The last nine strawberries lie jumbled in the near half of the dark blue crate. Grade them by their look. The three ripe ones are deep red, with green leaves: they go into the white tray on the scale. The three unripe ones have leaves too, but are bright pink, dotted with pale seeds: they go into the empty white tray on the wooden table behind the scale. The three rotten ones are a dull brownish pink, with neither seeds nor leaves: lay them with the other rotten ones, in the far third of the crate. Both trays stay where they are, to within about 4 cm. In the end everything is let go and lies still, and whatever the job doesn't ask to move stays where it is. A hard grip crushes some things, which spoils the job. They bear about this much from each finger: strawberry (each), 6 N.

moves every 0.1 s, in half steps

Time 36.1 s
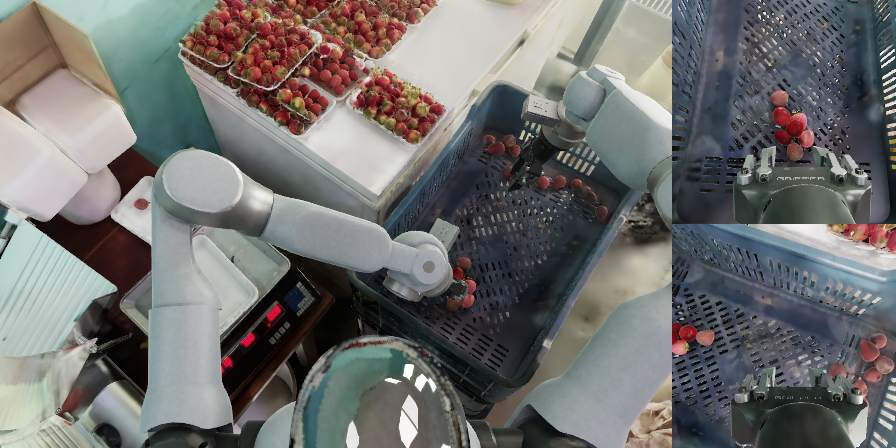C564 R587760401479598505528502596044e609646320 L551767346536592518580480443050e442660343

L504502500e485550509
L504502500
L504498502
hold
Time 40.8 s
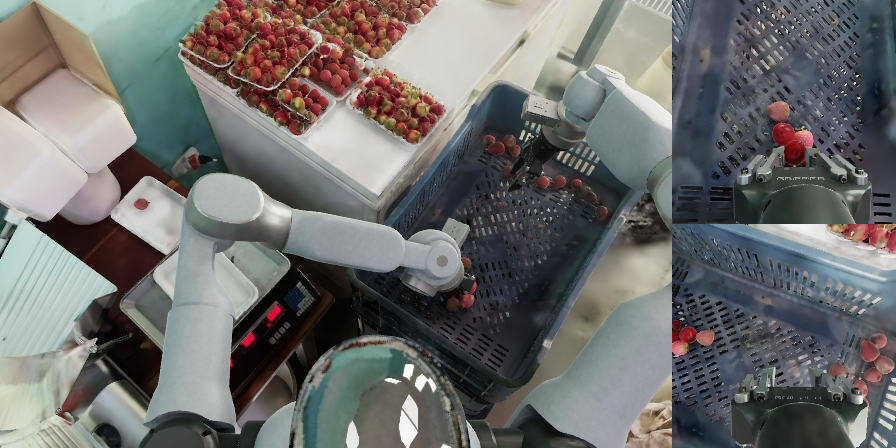C564 R587760401479598504528502596044e609646320 L559781352536592517581478445027e446682346

L496438498
L492428497
L490418495
L487414493
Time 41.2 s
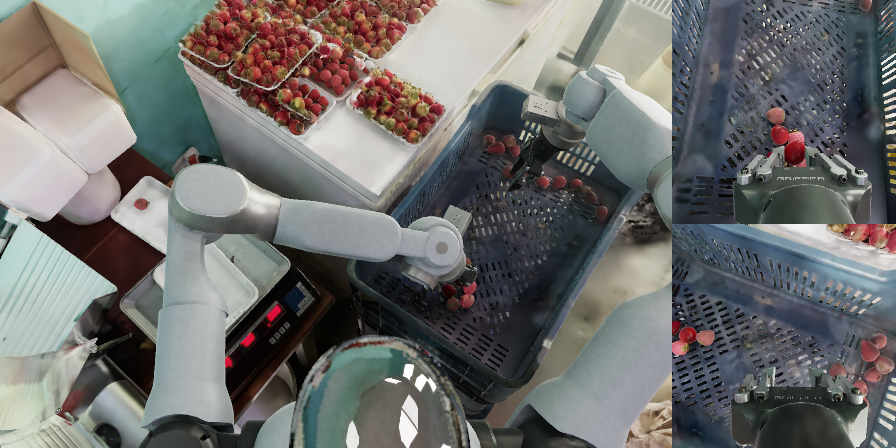C564 R587760401479598504528502596044e609646320 L557766352536592517581478446027e443675346

L492444495e480494498
L500480498e490512501
L500502496
hold
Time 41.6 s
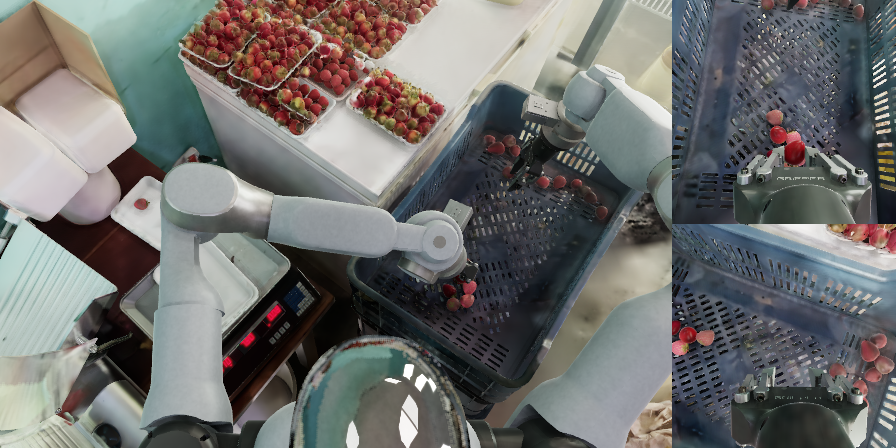C564 R587760401479598504528502596044e609645319 L556761351536591517581478445027e439674345

hold
R488504481498514496500 L478482502500504498500
R477510462497526494500 L453466504500506496500
R469514445494530495500 L443456507503506494500
R471514443494532495500 L446456499503508494500
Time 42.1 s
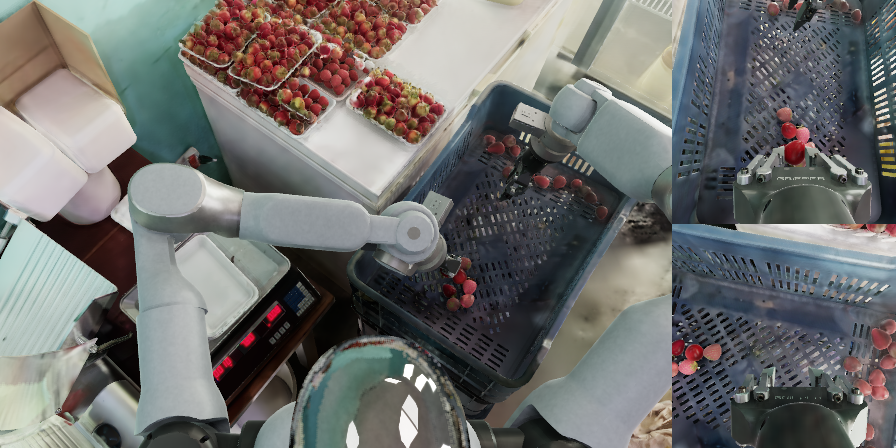C564 R582762395484598506547502588044e610642316 L547755352539590517578476442027e429671343

R471514445494530495500 L446456499503508494500
R467512447494530495500e493470485 L446456501503506494500
R467512447494530495500e485466491 L446458501502506496500
R477512444495530491500 L446458501502508496500
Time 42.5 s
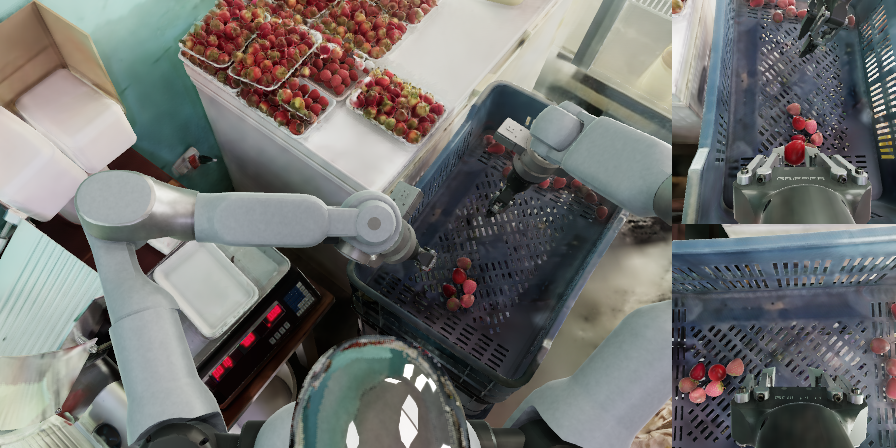C564 R576764386488599506566503575044e609637313 L536747353543589516575475438027e414668338

R475514444495530491500 L446458503503508494500
R473514443493530493500e439444507 L443458505503506494500
R479514446493530491500e433448510 L442464503503508494500e432466454
R485514448495530490500 L442466503503508494500e434462448
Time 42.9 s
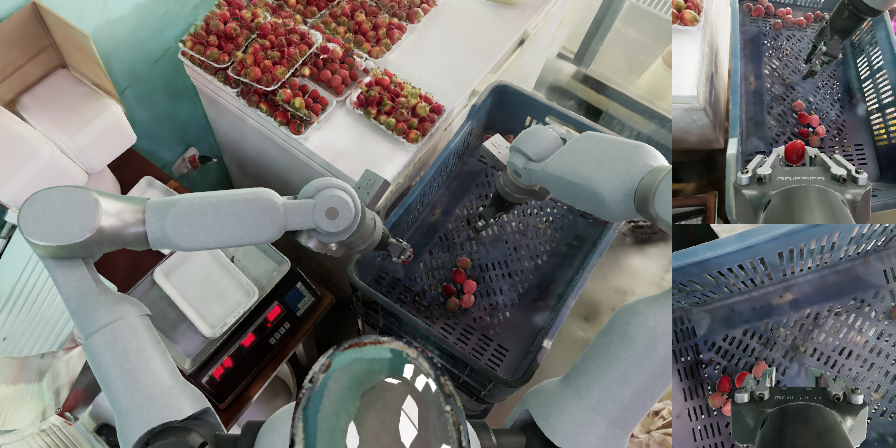C564 R570766377492600505581503559044e601629314 L526740354547587514570473434027e401665331

R479514446495530491500 L433478504502506496500
R475514444493530493500e437464508 L435482504500504496500
R478512450493526493500e419460513 L436488502e457434440
R490510459495522490500 L433492506502502502500e471410437
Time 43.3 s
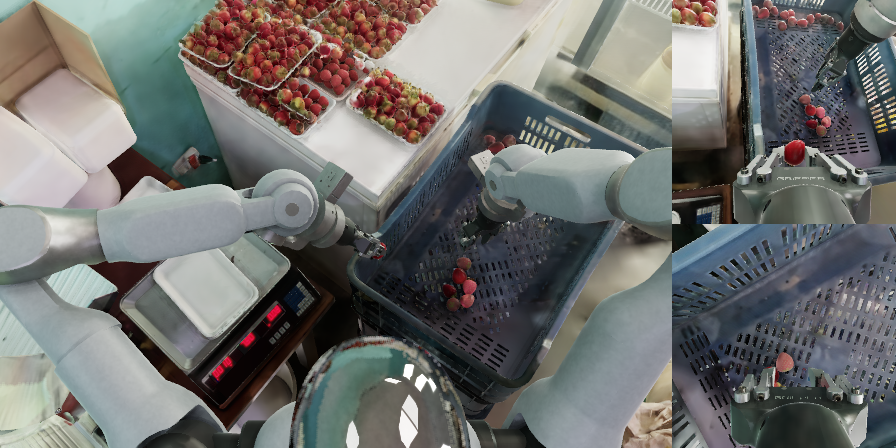C564 R564769367498600502593501537044e589622315 L511736355550585513567471432027e389656318

R493508467497518494500 L429502508501498506500
R493508471498514496500 L429508506501496506500
R499504486498508496500e476490502 L431514504499496506500e483452448
R501502492e480492502 L432516502499496506500e488454453
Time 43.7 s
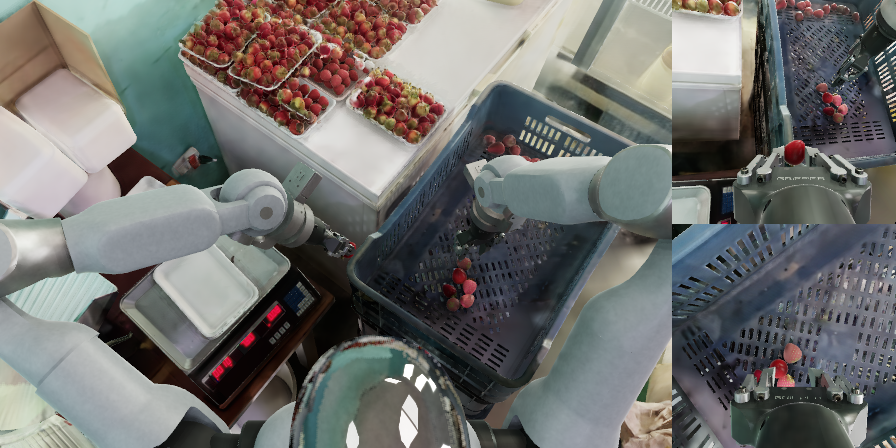C564 R562770362501600500596499530044e584620316 L497737356546587514569474433027e384645307

L433520506501496506500
L435524504500496504500
L438526502498496504500e489480465
L435524504499496506500e491478467
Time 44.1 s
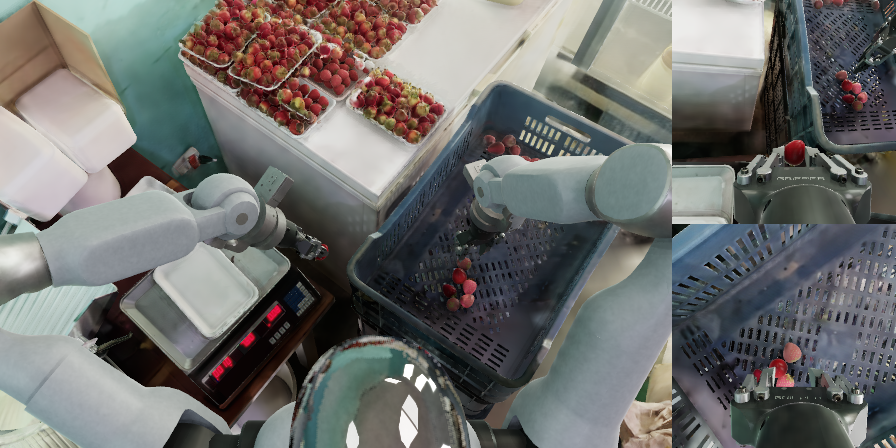C564 R562770362501600500596499530044e583620316 L485742357544589515572476434027e381641301

L435524506499496506500
L438526502500496504500
L437526504500494504500
L437524504500496504500e493486471
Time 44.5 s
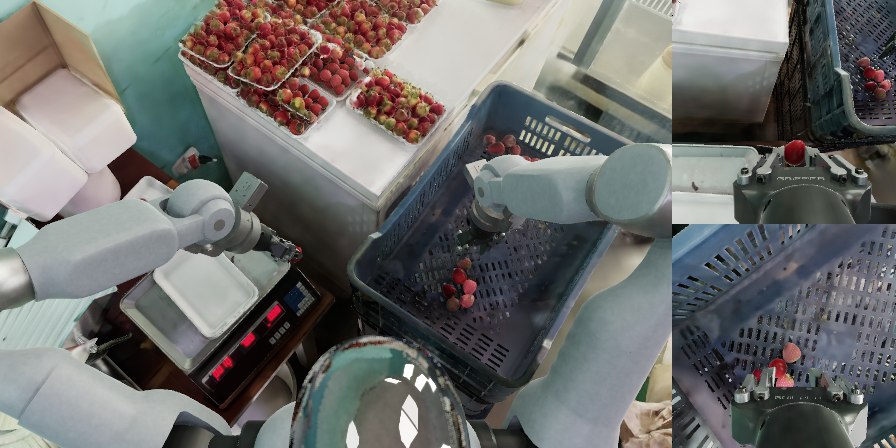C564 R562770362501600500596499529044e583620316 L472747358540590517574479436027e378641294

L437524504499496506500e496484474
L435524508499494506500
L435524508500496504500
L435524508500496504500e496492478
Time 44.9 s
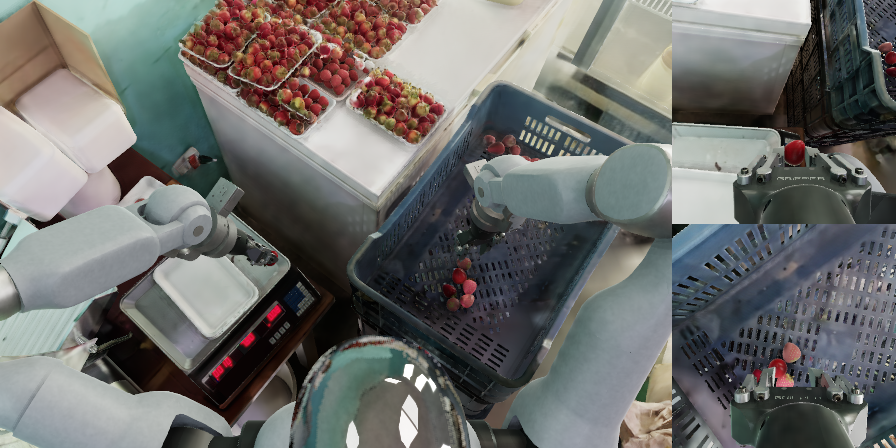C564 R562770362501600500596499529044e583620316 L458753358536592517576482438027e375641289

L435522510500494504500e502482480
L433522510501494506500
L433524508501494506500
L437524506500496504500e505484488
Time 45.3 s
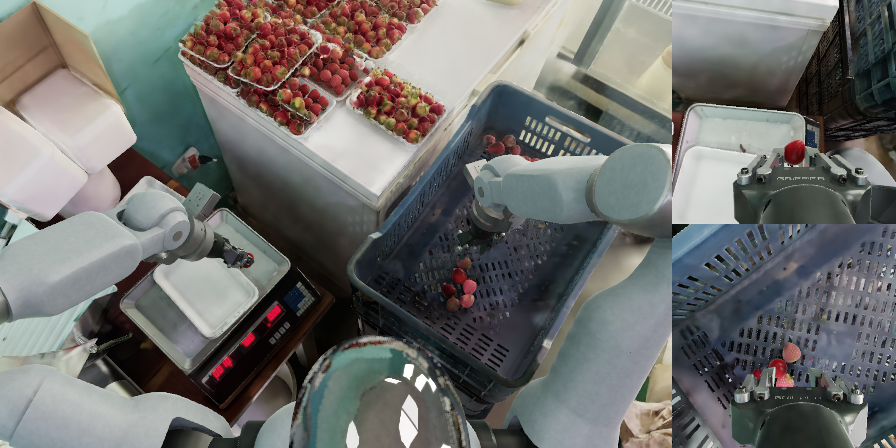C564 R562770362501600500596499529044e583620316 L446758359532593518579485440027e374640285

L435524508500496504500e514472497
L429524512501494506500
L431526508499494506500
L435524508500496504500e516478505
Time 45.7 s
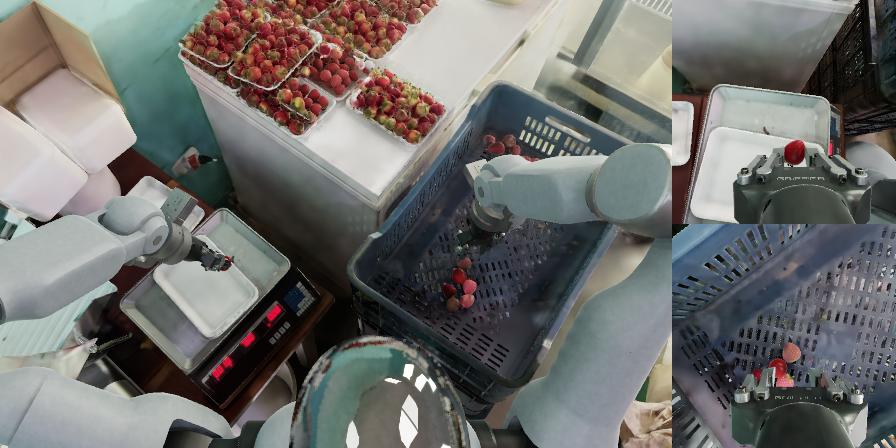C564 R562770362501600500596499529044e583620316 L434763360528594519580487442027e375638284

L435524510502496504500e525466512
L429524510501494508500
L433530506499494508500
L437532508499494506500e518488524
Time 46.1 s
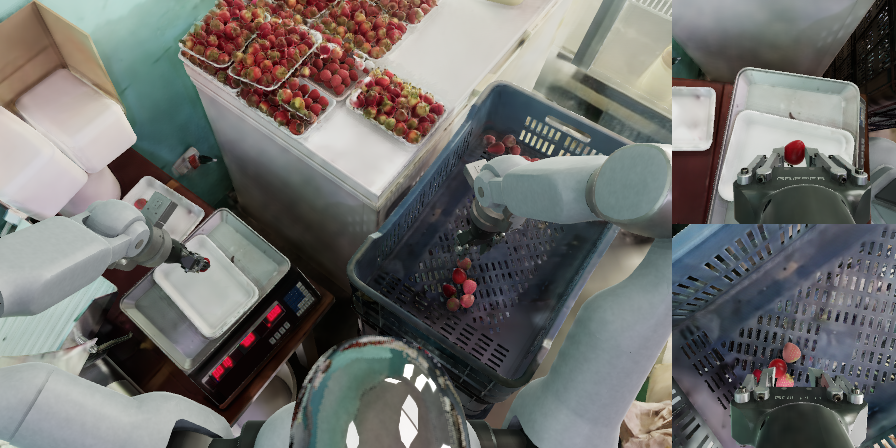C564 R562770362501600500596499529044e583620316 L420769361524595520583491445027e378635286

L443542505e519492534
L447548505
L462554503
L474552504
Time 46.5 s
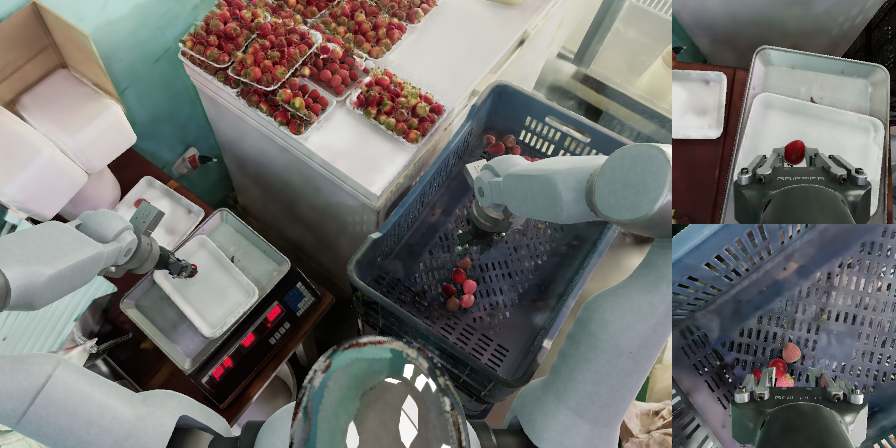C564 R562770362501600500596499529044e583620316 L412777361523595519583491446027e379636291

L486542505
L493532505e502514522
L497514506502500500517e505504514
L498504504500500500517
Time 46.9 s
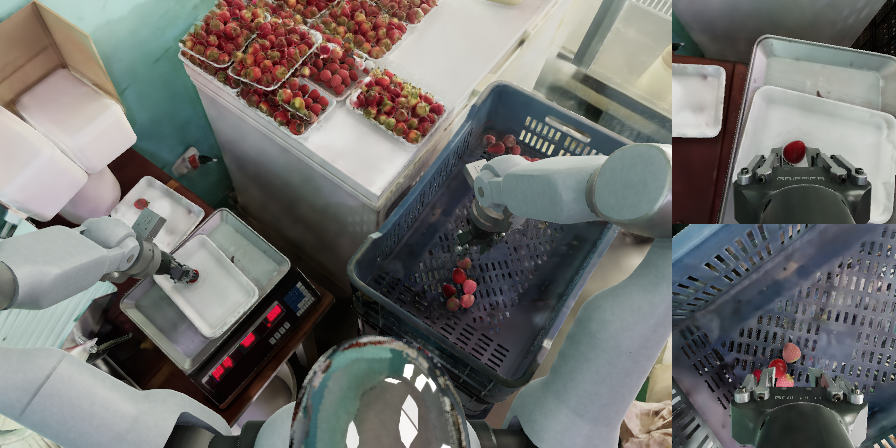C564 R562770362501600500596499529044e583620316 L411784362523595520583491446035e379640295

L496500504500500500513
L496500502
hold
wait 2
L498478500
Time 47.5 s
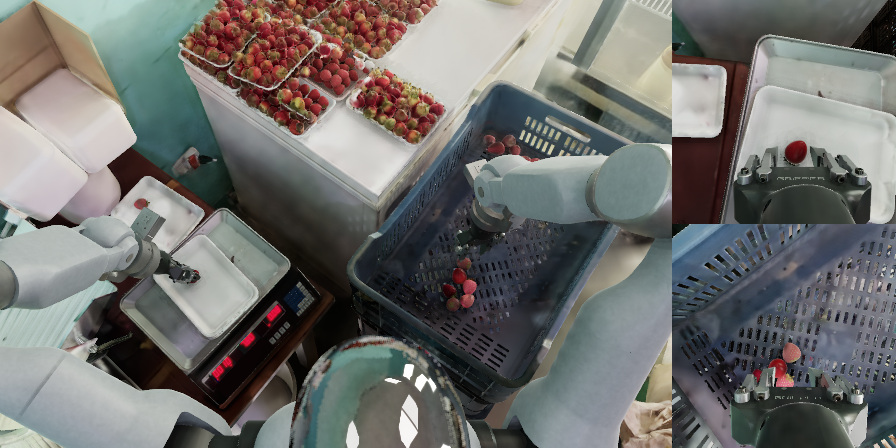C564 R562770362501600500596499529044e583620316 L410783362523595520584491446043e379639294

L496458498
L502450496
L507456493
L509464495
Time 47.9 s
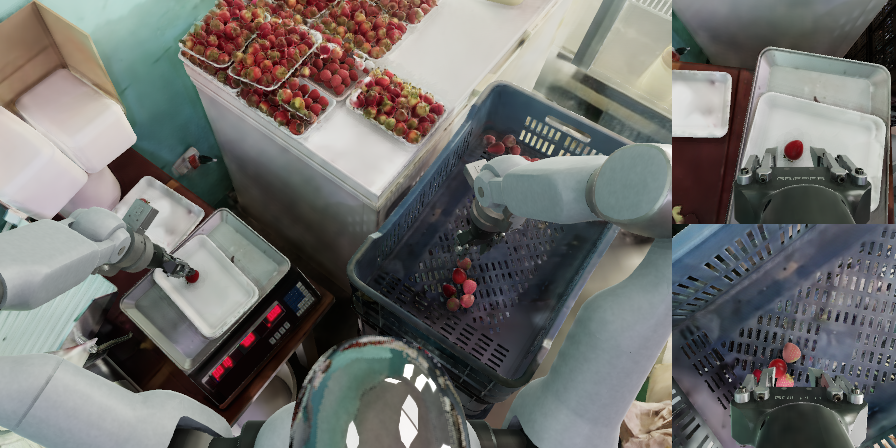C564 R562770362501600500596499529044e583620316 L410774362523595520584492446043e381633290

L510472495
L510478495e522472500
L510482495e524472504
L506484497
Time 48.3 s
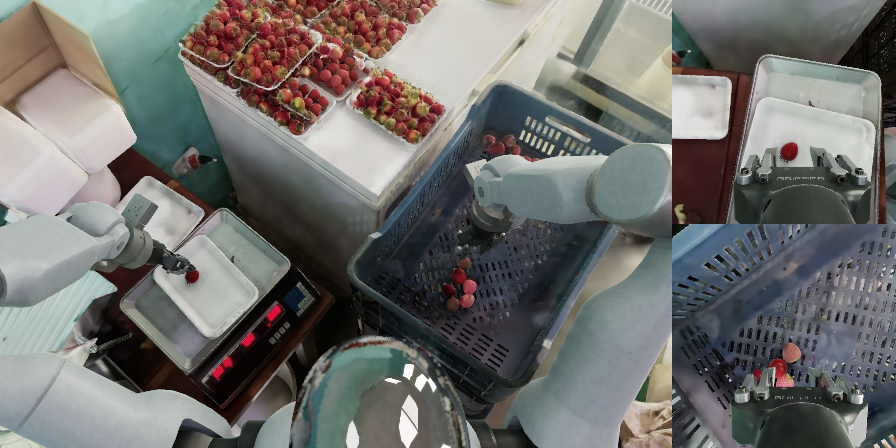C564 R562770362501600500596499529044e583620316 L412770361523595520583492446043e384629289

L504490496
L504492496
L504492496
L506490497e518482504
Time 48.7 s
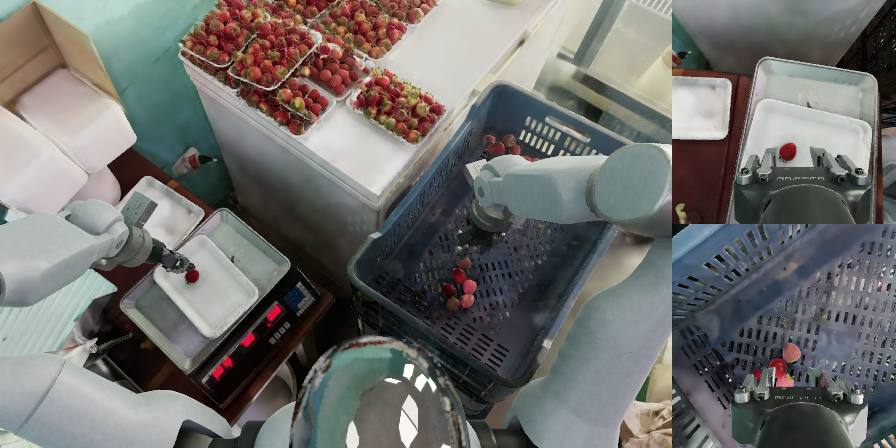C564 R562770362501600500596499529044e583620316 L412768361523595520584492446043e385627289

L506488497e522480506
L505492494
L505498494
L504500496
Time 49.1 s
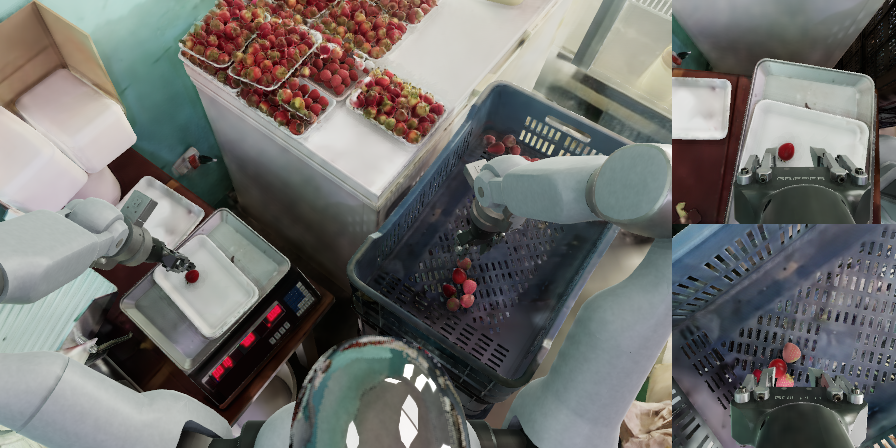C564 R562770362501600500596499529044e583620316 L412766361523595520583492446043e387625289

hold
hold
R499522510502500502500
R496542520
R497534512
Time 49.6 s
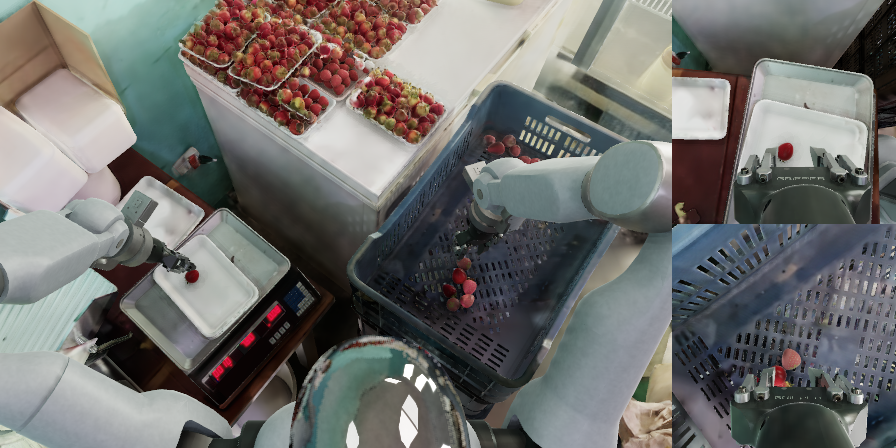C564 R562775364500600501596500529044e583623319 L413766361523595520583491446043e387625289

R497530508
R497532508
R500528502
R500522502e513522511
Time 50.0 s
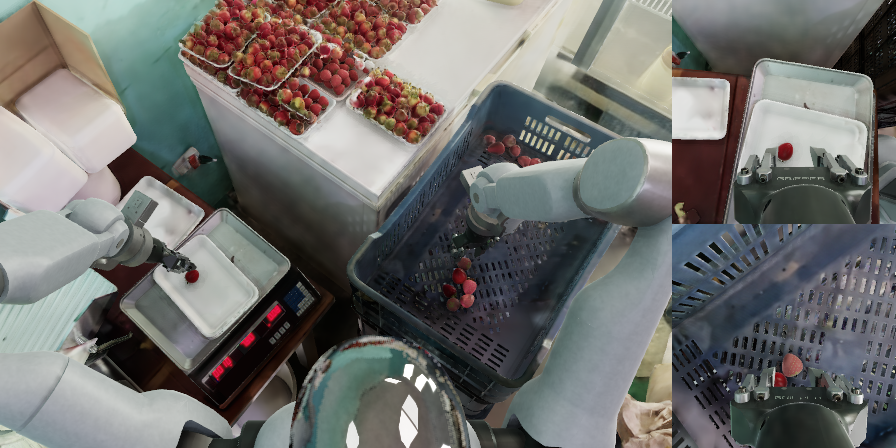C564 R562780365500600500596500529044e583627323 L413766361523595520583491446043e387625289

R500522504e515522511
R498524500
R498518502
R500510502
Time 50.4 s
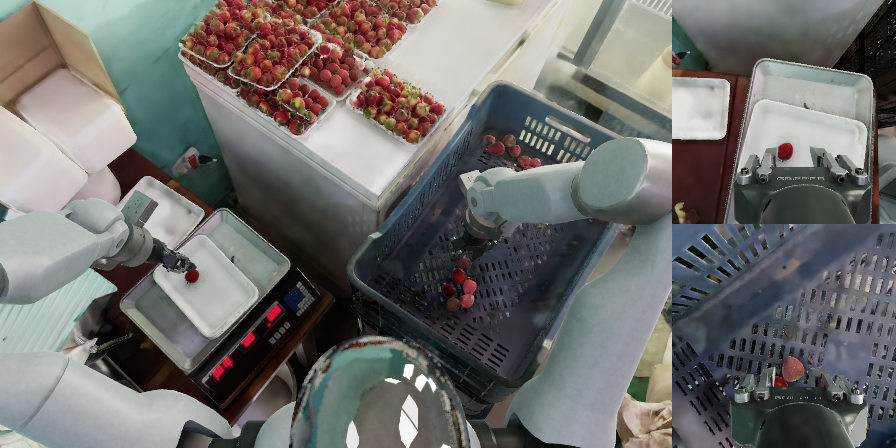C564 R561784365500600501596500529044e584630325 L413766361523595520583491446043e387625289

R500508502500500500495
R500510502500498500495
R500514502500498500495
R500514502500500500495
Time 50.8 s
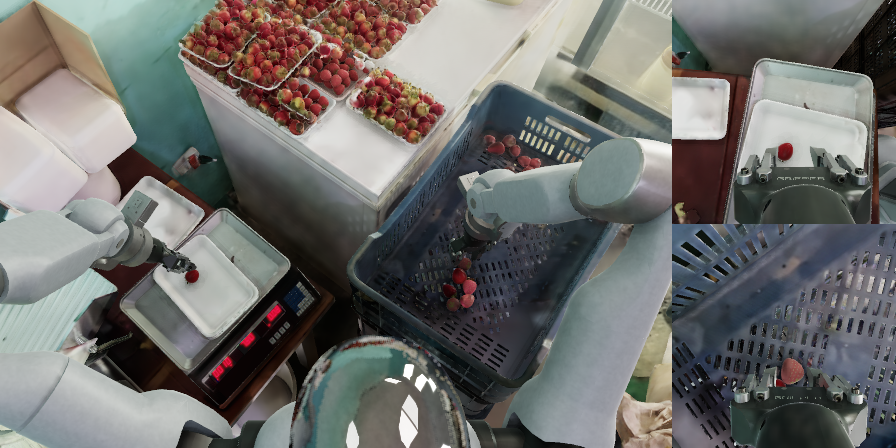C564 R562786365500600500596500530039e584632326 L413766361523595520583491446043e387625289

R498510500500500500495e514512503
R498506500500500500495e512508501
R498502500500500500495
R500500500500500500495
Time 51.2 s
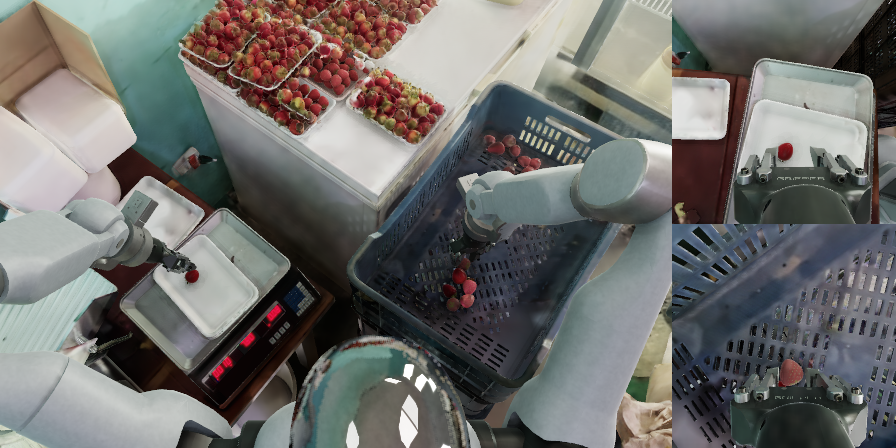C564 R562787365500600501596500529033e585633326 L413766361523595520583491446043e387625289

R500500500500500500495
R500500500500500500495
hold
hold
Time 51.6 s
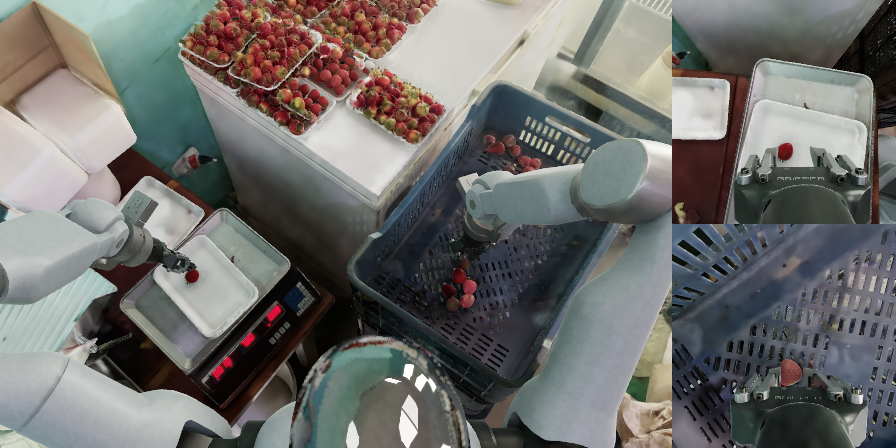C564 R561787366500600501596500529029e586633326 L413766361523595520583491446043e387625289

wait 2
R500500500500500500505
R500500500500500500505
R500500500500500500496
R500500500500500500494
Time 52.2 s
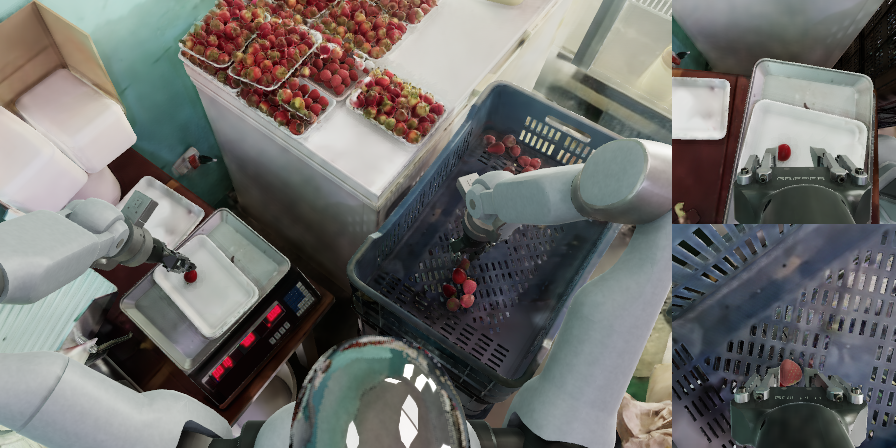C564 R561787366500600501596500529030e586633326 L413766361523595520583491446043e387625289

R500500500500500500495
hold
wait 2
R500482500
R500464500
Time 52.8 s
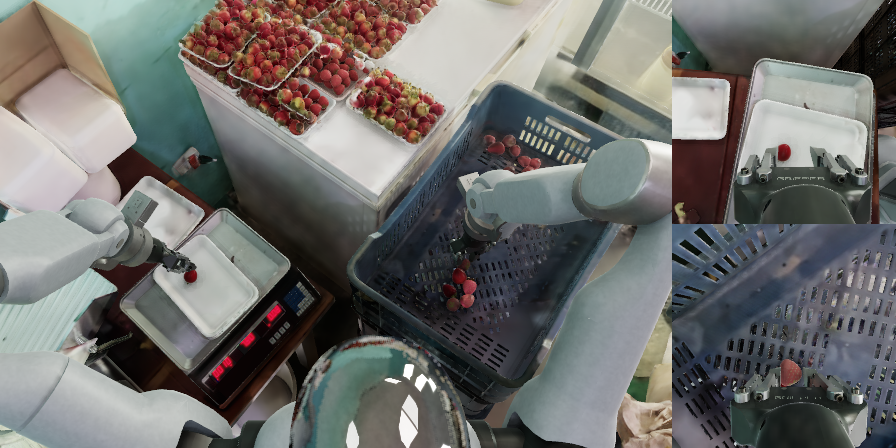C564 R562785365500600500596500529028e586632325 L413766361523595520583491446043e387625289

R500440502
R498428500
R498416502
R498412502
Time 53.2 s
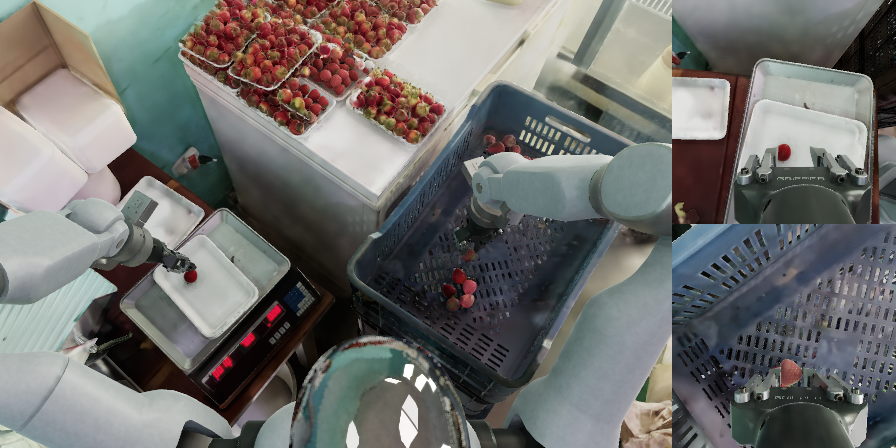C564 R562770365500600500596500530028e586623318 L413766361523595520583491446043e387625289

R500446502
R500482502e489484489
R498500496e488494499
hold
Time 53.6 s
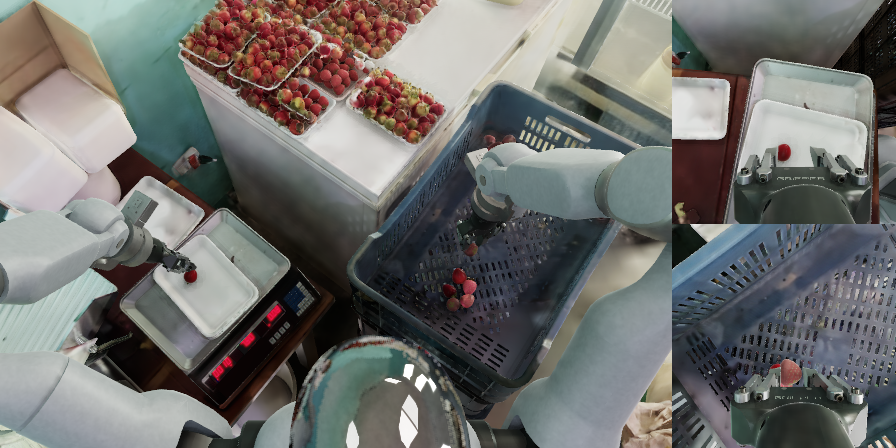C564 R562766366500600501596500530028e586620314 L413766361523595520583491446043e387625289

hold
hold
R525500514504500498500 L526492496500502500495
R548500528506500497500 L553482493502504500495
R563500538507502495500 L573476490502506498500
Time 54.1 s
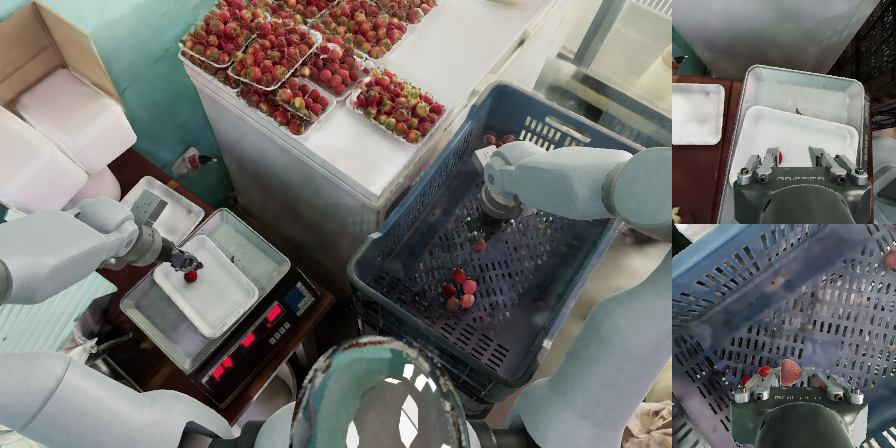C564 R566766368501600503595498530028e587620314 L417765361523595520583492445040e388623289

R563500540507500495500e490500505 L573478486
R563502538507500495500e479498508 L572478486500506500500
R567500540509500493500 L572478486500506500500e534474507
R565500540509502493500 L572478486500506498500e535472509
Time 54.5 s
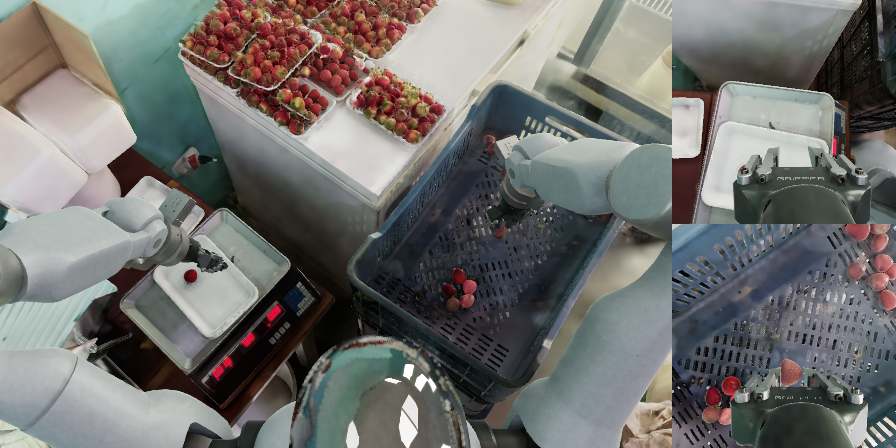C564 R580766377506599509595492530028e586620315 L433760358524595520581492442039e394619289

R563502538509502495500e495506510 L570478486500506498500
R563502540507500495500e489506513 L569478488500506498500
R567500538507500493500 L569478488500506500500
R563500542509500493500 L569478488502506500500
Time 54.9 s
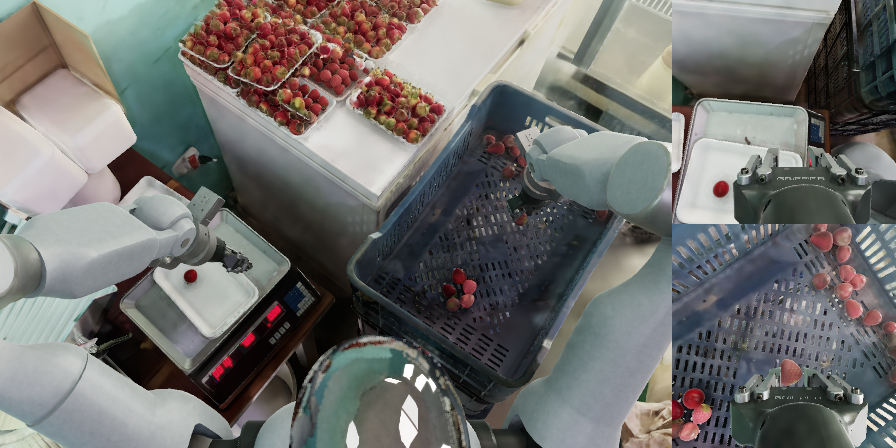C564 R592766384510599514595486529028e586622317 L447755356525595520579492440039e399614290

R563502538509502493500 L570478486502506500500
R563502538507502495500e497514514 L570478486500506498500e543474508
R565500538507500495500e495514516 L569478488500506498500e547474508
R567500540509500493500 L567478488
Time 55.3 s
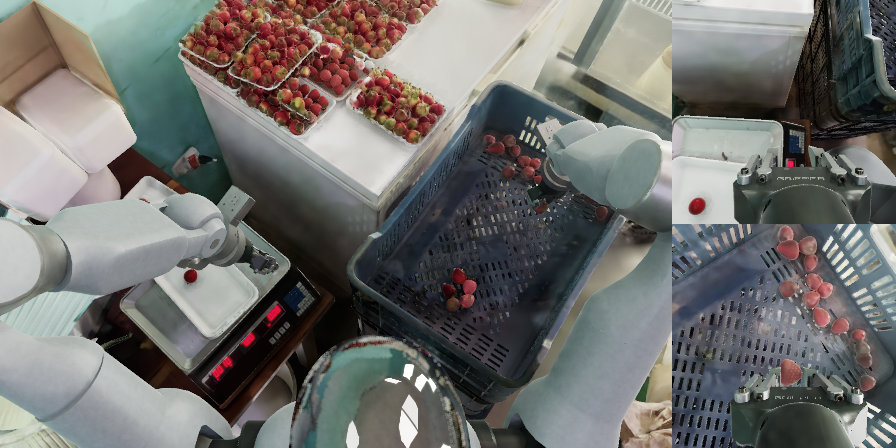C564 R604766392513597519594481528028e587625319 L461751354527594520578491438039e407610292

R565502538509500493500 L567478488502506500500
R563508536507500493500 L569476488502508500500
R563514538509502493500 L569476488500506500500
R555530533506502497500 L567478488500506498500
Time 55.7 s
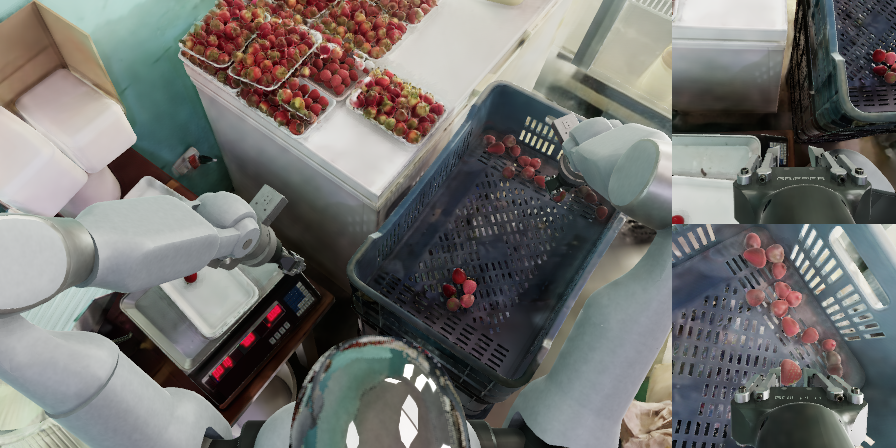C564 R616768400518595525593476526028e589630322 L475746352528594519575491435039e415607293

R550544527e505546533 L567478490502506498500
R536554519e501550534 L567478490e544484502
R527554514 L569476488502506500500e542486502
R513544507 L569478490502506500500
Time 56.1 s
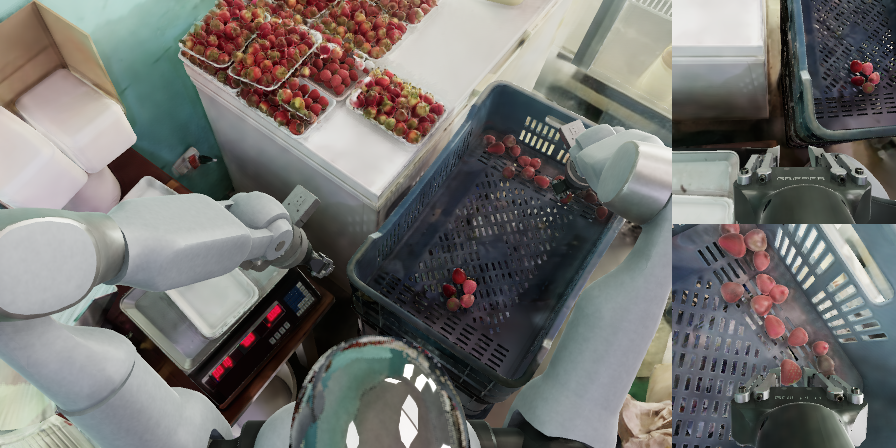C564 R622778403518595525593475526028e590638327 L488742349529594519574491433039e422604293

R504536502 L571480492502506498500
R500518504500500500516 L571486492502506498500e518506522
R500506502500500500516 L571492492e509512533
R500498504500500500512 L573496488500506498500
